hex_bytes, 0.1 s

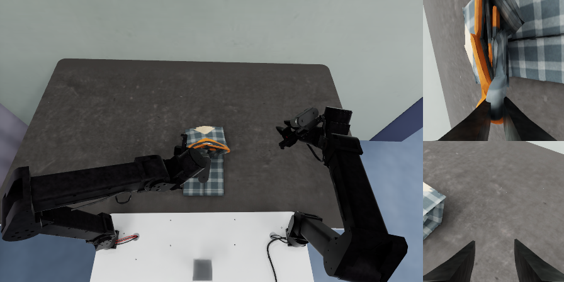R 245 642 418, -46 59 66, 82 1 57, 36. L -69 684 335, 14 69 71, -14 73 -67, 12. Camera 832, 1 87 49, 100 -1 0

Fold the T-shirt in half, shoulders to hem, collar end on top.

80080080080080080096D80F8997E88557F57FCFFF
